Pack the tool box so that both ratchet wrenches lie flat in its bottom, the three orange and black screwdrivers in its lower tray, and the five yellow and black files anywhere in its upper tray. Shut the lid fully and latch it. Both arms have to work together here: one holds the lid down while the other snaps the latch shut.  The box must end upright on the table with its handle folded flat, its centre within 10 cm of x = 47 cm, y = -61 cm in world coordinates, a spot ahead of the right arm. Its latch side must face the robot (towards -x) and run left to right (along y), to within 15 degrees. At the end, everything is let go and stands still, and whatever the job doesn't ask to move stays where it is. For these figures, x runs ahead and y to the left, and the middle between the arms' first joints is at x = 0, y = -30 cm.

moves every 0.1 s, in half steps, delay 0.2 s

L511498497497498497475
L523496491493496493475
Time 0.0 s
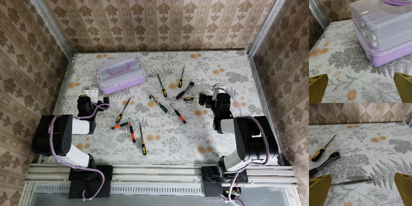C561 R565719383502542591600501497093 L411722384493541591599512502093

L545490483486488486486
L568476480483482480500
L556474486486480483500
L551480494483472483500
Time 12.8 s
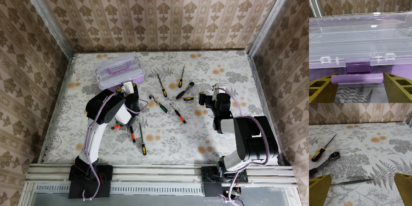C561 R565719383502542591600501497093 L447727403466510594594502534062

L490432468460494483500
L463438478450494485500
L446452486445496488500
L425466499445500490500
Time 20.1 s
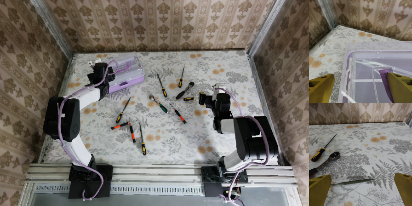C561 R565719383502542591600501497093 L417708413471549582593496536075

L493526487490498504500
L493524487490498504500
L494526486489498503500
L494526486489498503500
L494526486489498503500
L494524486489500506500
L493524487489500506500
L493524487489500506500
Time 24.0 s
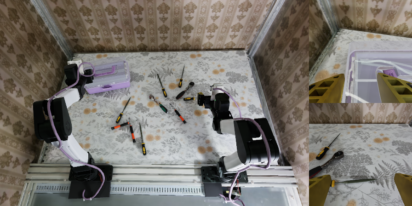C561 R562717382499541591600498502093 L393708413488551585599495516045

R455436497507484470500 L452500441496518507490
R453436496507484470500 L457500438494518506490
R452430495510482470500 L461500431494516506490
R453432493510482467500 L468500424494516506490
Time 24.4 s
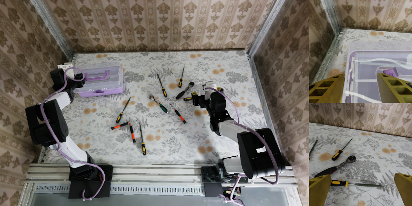C561 R552708380491538592598488515093 L384708407495550586600495508045

R453436493508484469500 L478500422494514506490
R446434492511482469500 L484500417496512507490
R443436489513482467500 L490500414497512506490
R450444488511484469500 L494502421497512506490
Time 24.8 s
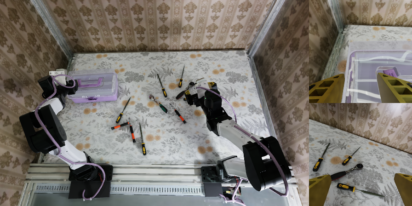C561 R543699379484535592593475525093 L377708398499551586600496504045

R443452483514484469500 L498500422494512506490
R438462481517486469500 L504500425494512506490
R438468481517486472500 L507500428494510506490
R438470481518486473500 L510494442489510506490
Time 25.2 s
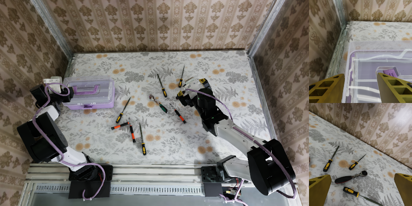C561 R532693377477533592585461535093 L374708387500551586600496502045

R436470485521488473500 L511490458483510506490
R432470486521488476500 L513486467482508504490
R425468488524488476500 L513480482475508503490
R425464488525488477500 L511472491472506503490
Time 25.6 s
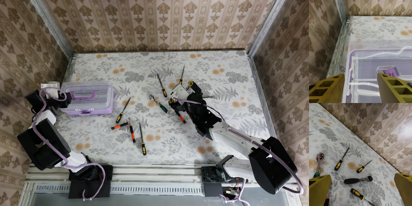C561 R519693371470533590574448543093 L373708380501554584600497501045

R425460488528488480500 L510468499469504503490
R424460489530488481500 L509470506467502502490
R422462488530488481500 L509472511467500502490
R421460489528488483500 L509472511469500503490
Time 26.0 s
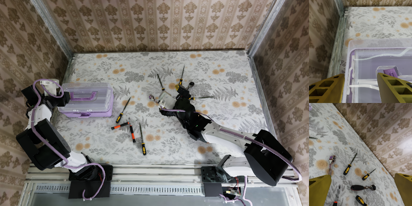C561 R506693366464531588560436547093 L373706379502565576600497499045

R419458488530488484500 L510474513469500503490
R418458486530488484500 L510474513469500503490
R418462484530488484500 L510474513469500503490
R416464482530488484500 L510474513469500503490
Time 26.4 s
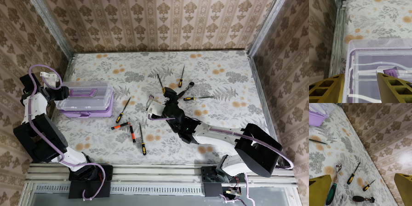C561 R493693362457527586547425547093 L373703382503576565600498499045

R415464484528488486500 L510476513469500503490
R415464484528488486500 L509476514469500503490
R414466482530486487500 L509476514469500503490
R414468479530486487500 L510476515469500503490
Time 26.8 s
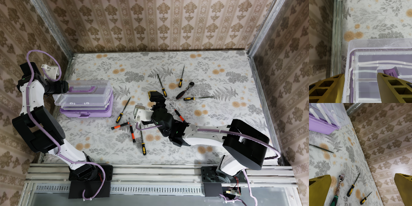C561 R479692357451523584533416543093 L373701386503585552600498499045

R412470478530486487500 L510478515469498503490
R409470478530486487500 L510478513469498503490
R408468479530486487500 L510480513470498504490
R409470481530488487500 L510480513472498503490
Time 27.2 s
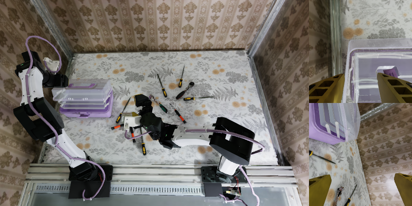C561 R465691353444520580520409536093 L373699390503593538600498498045

R409474495531486486500 L510482507477498503490
R408478510532486487500 L509484503482498502490
R420482519530486487500 L510484499486498503490
R428484527527486490500 L510484496490498501490
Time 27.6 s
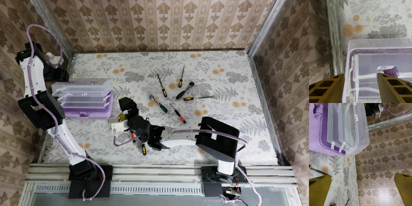C561 R451690350438515577509404526093 L373698393502597525600498498045

R441482531523486491500 L510486493494496503490
R449482534521486496500 L510486493
R459484536518488496500 L510486493
R465490530514490497500 L510486493
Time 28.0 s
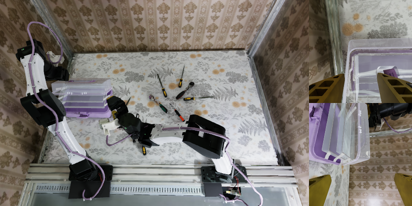C561 R441690353434512575500401515093 L373698394502598522600498498045

R469490523513490499500 L510486493
R472490517511492500500 L510486493
R476492519508492500500 L510486493
R475492520508494500500 L510486493
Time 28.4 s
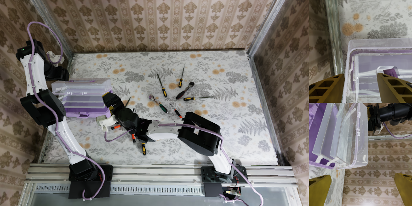C561 R437689357432510572496401509093 L373698394502598522600498498045

R476494521508494500500 L510486493
R478498523508496500500 L510486493
R483502517506496500500 L510486493
R487500513 L508488497
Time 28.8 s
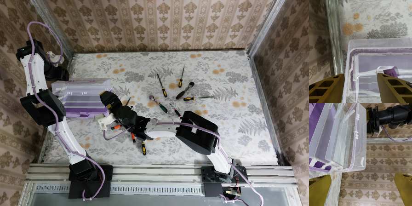C561 R434688359430508571495400506093 L373698394502598521600498499045

R490496510 L507488501
R492496509 L506488503
R492496509 L506488503
R492496509 L506488503
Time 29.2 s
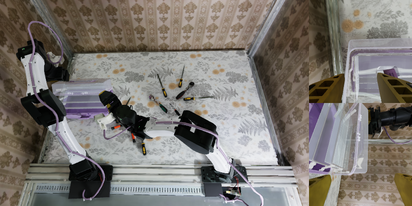C561 R433689359429508570493400505093 L373697393502598519600498501045

R492496509 L506488503
R492496509 L506488503
R493496510 L506488503
R496496507 L504488504
R499496504 L504488504
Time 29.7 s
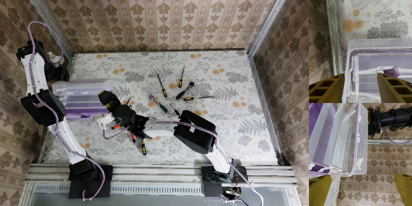C561 R433689360429508570493400505093 L373697393501598519600498501045

R499494501 L504488504
R499494501 L504488504
R499494501 L504488504
R499494501 L504488504
R499496501 L504488504504504501490
L504488504504504501490
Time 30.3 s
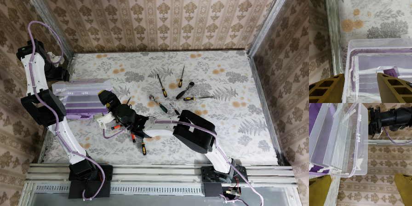C561 R432689361429508570494400504093 L374697392501598519600498501045

L504488504504504501490
L503488506504504501490
L503488506506504500490
L501488507506504500490
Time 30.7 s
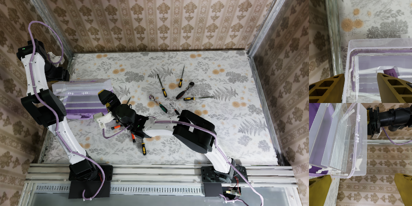C561 R432688361429507570495400504093 L374697392501598518600498501045

L500488508506504500490
L499488507507504501490
L499488510507504501490
L497490511507504501490
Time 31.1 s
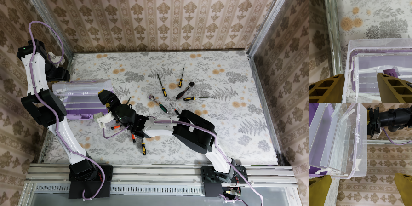C561 R432688361429507570495400504093 L374697392501599517600498501045

L497490511507504501490
R497500503 L497488511507504501490
R493502507 L497488511507504501490
R485506516 L497490511507504501490
R478512523 L497490514510504501490
R473516527 L496490516510504501490
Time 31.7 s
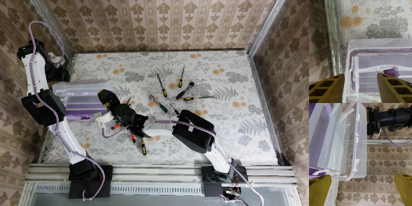C561 R431688361429506570495400504093 L374697391501599516600498501045

R473518527 L496490516510504501490
R476518524497498494500 L496490516510504501490
R476520521496498493500 L496490516510504501490
R477522520496498490500 L496490516510504501490
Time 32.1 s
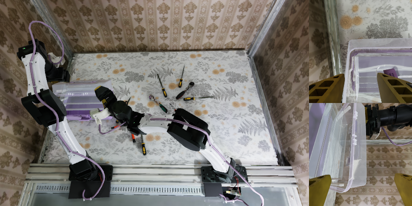C561 R427688366429503570498400502093 L374697391501599516600498501045

R476526519496500490500 L496490516510504501490
R479530519494500489500 L496490516510502501490
R479530519494500486500 L497490514510502501490
R483520517494500486500 L497490511508502500490
